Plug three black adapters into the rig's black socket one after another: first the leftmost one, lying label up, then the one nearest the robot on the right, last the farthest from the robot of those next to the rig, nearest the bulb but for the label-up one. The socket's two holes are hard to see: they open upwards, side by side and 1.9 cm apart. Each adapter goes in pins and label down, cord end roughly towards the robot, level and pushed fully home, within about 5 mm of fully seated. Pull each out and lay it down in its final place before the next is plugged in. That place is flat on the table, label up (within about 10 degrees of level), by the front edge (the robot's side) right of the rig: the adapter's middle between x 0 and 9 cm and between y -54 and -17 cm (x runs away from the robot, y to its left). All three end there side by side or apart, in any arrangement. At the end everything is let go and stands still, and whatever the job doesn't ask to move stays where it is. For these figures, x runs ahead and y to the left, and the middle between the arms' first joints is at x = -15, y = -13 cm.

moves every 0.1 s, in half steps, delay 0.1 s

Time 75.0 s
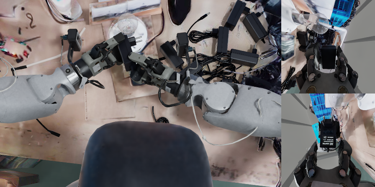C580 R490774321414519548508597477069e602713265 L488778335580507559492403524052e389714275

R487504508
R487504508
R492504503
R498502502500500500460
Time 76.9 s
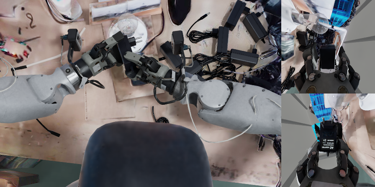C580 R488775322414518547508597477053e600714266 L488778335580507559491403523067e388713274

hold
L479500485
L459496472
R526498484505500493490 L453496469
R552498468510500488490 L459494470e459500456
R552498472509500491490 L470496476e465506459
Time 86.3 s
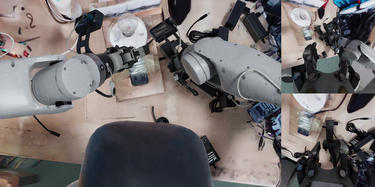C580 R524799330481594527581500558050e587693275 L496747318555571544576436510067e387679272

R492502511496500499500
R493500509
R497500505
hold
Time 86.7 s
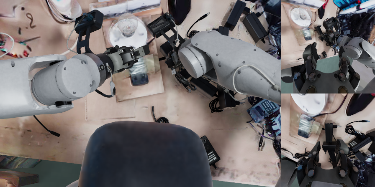C580 R524800332482595525581500558050e584694276 L496747318555571544576436510067e387679272

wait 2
R502526498488500490500
R506550497477500483500
R502538500486500488500
R502534500495500495500
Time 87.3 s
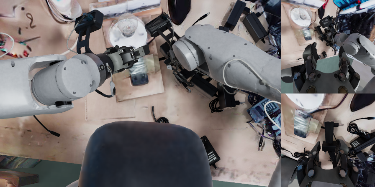C580 R524806332489598516581500558050e579697278 L496747318555571544576436510067e387679272

R504536497
R506538497
R504524497500500498500
R504518499
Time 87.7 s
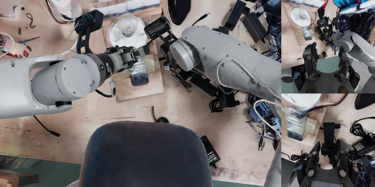C580 R524812331490598514581500558050e577700280 L496747318555571544576436510067e387679272

R502518500
R504520499
R504518497e502520500
R504516499e504520499
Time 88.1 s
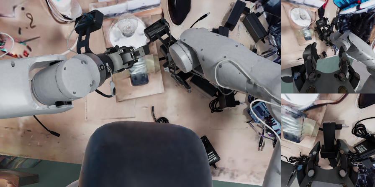C580 R525815331490598515581499559050e576703280 L496747318555571544576436510067e387679272

R502516500
R504514499
R502506500500500500460
R500502500500500498460
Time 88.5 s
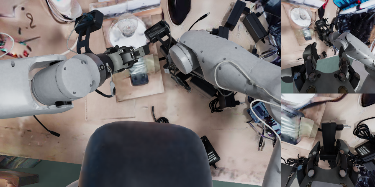C580 R525817331490598515581500558037e576705280 L496747318555571544576436510067e387679272

R502502502500500498464
R500502502500500500467
R502502500500500500467
R502502500500500500467
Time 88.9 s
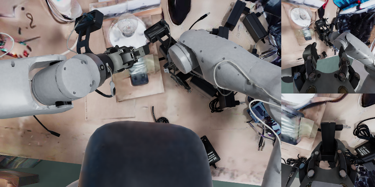C580 R525817331490598514581499558034e577704280 L496747318555571544576436510067e387679272

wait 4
R499472504505500503490
R495442509511500508490
R492424515514500510490
R493422509510502513490
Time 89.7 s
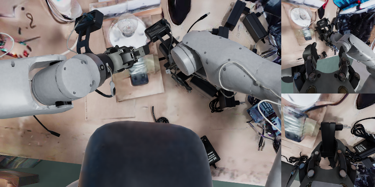C580 R524809332486597519581500558034e581700278 L496747318555571544576436510067e387679272

R492420501506504515490
R494424501502504514490e551480476
R493424497499508518490e552488472
R490424489496510525490
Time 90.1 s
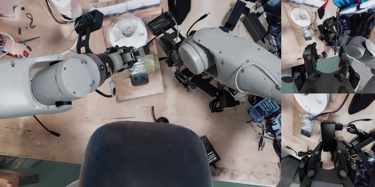C580 R522795331476595521583508555034e590695274 L496747318555571544576436510067e387679272

R494440491497508519490
R494450491493510519490
R489456481486512527490
R489456481486512528490
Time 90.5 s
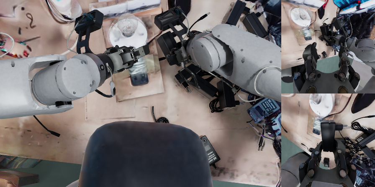C580 R520785327462591517584526548034e598694269 L496747318555571544576436510067e387679272

R491458479486512528490
R490460477484512529490e538524470
R491462479484514529490e536526470
R488462478484514529490 L512508502
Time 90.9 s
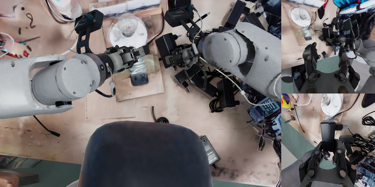C580 R518777323446583511580548535034e605697263 L496747318555571544576436510067e388679273

R490460477484512529490 L525514506
R491462479486510527490 L527518506
R493470483489510522490 L523516506
R494476485491508518490 L519512505
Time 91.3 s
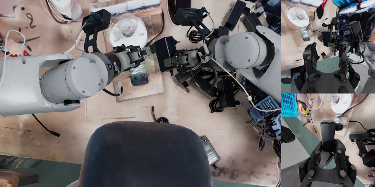C580 R516771318432573508573565523034e610700258 L501750320555571544576436510067e392680276

R495484493496504511490 L511506502
R495486495497502509490 L509506503
R495484493496504511490 L509506503
R497484492496504511490 L511508502
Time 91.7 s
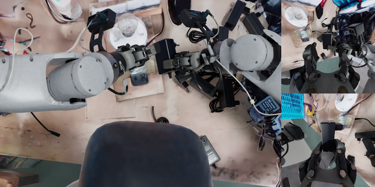C580 R515768316427568507568571518034e612701256 L503751320555571544576436510067e394680278

R495484495495504509490 L511506502
R495484495495504509490 L511506502
R495484493495504509490 L509506503
R497488494497502507490 L506504501
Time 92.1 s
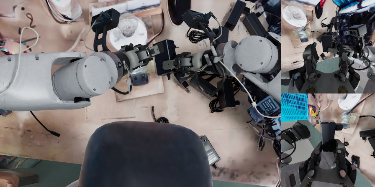C580 R515766315423564507564576513034e613702254 L505752321555571544576436510067e396680280

R498492498
R498494500
R498494500
R498494500e502508498
Re502510498
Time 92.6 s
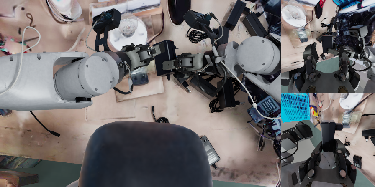C580 R514765315423563506563577512034e614703253 L505752321555571544576436510067e396681280

hold
hold
hold
L514522512
L526540522
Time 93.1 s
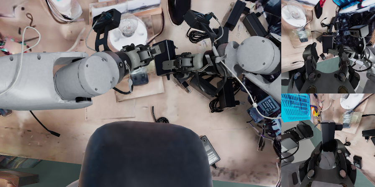C580 R514765315422563506563577512034e614704253 L506753322555571544575435510067e398681281

L525546520
L519538517
L512526512
L509520509
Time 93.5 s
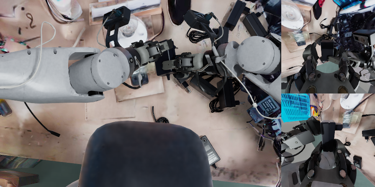C580 R514765315422563506563577512034e614704253 L511761326555571544576435510067e404684285

L511518508
L509518507
L507514505
L507512505
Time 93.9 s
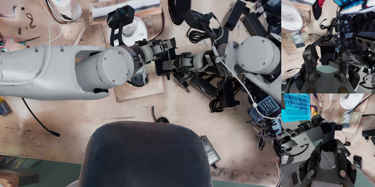C580 R514765315422563506563577512034e614704253 L513763328555571544576435510067e406686287

L507512505
L507512505
L505512503
L502508502500500502460
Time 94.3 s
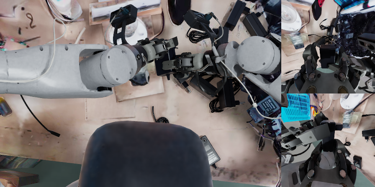C580 R514765315422563506563577512034e614704253 L514765329555571544576435510067e408687288

L500504500500500502460
L500500500500500500460
L502498500500500500460
L502498500500500500460
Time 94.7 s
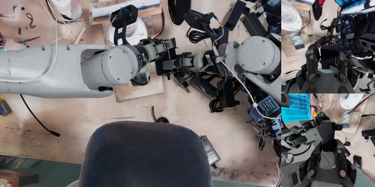C580 R514765315423563507563577512034e614704253 L514766329554572544576436510053e409687288

L502498500500500500460
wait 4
R498500500500500500514
R498500500500500500511
R498500500500500500508
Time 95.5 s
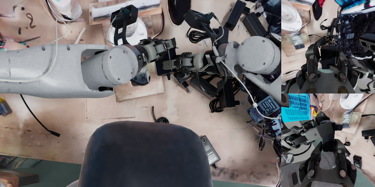C580 R514765315423563506563577512043e614704253 L515766329554572544576436510053e409687288

hold
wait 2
R524482498
R548464496
R561450501
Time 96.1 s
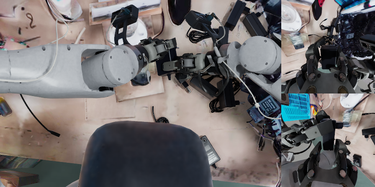C580 R518762314423563505563577512043e615703251 L515766329554572544576436510053e409687288

R539466504
R527476502500510510527 L488520486498500514490
R526478496495518519527 L475538472498500529490
R518492497494524523516 L476542463497502533490
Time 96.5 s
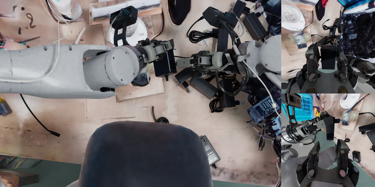C580 R525755314419558510558581507067e619703244 L511770327546577544582445512053e412686289

R502506498494526523500 L476542461497502535490
R495514493490526524500 L476542463497502535490
R494512491490526526500 L478544461495502533490
R495514493490526526500 L476542465497502533490e570472507
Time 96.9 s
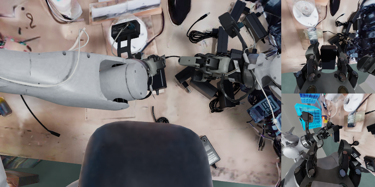C580 R524755314413542524542591494069e623706236 L505779319525588541594468512053e421684291

R494516491490524526500 L475542468497502535490e582464503
R494516491490524526500 L473544472500502536490
R494516491491524522500 L476544473497502533490
R497514492494514513500e503520481 L487532480497502519490e564478492
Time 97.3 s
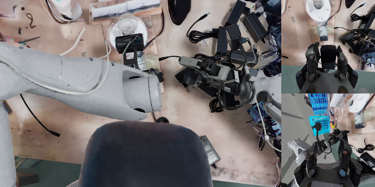C580 R522757314412528539522596483069e624710232 L500787312502592539599493512053e435680292

R497510492495508509500e502516488 L494530491497500509490e551476492
R500506498495510509500 L492528501497500507490
R499504496495508509500 L494532499494500503490
R499506496497506507500 L495530497e528498496
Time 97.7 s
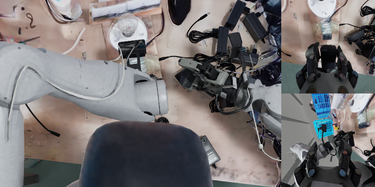C580 R521758313413523543515597479069e624712230 L499793311499593536599497512053e443679291

R500506498499506504500 L497524494496500503490e533490493
R499504496499504504500 L494516499
R499504496 L496514501498500502490
R502506498498504502500 L498516498
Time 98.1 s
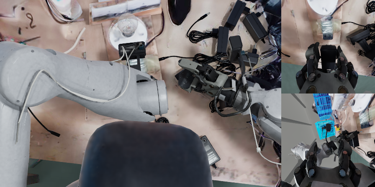C580 R521758313413521546511597478069e624713229 L499797311497594534599498512053e447678290

R500504500497504505500 L498516498496500503490e523494494
R499504496 L497516496e527492492
R500502498500502502500 L498508502
R500502500 L498504500
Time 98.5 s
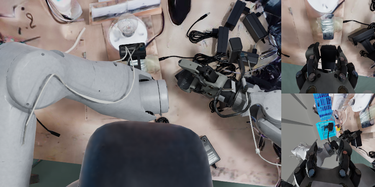C580 R521758313414519547509597477069e624713229 L498799310496594533599500512053e450678290

hold
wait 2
L499504504
L497506509
L498506511
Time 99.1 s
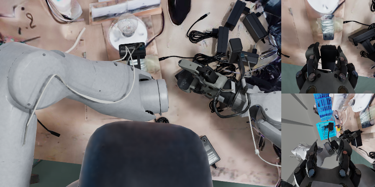C580 R521759312414519548509597477069e624713229 L498800311496594533599500512053e450678290

L498506511
L496506513e512494496
L496506513e514494496
L496502515
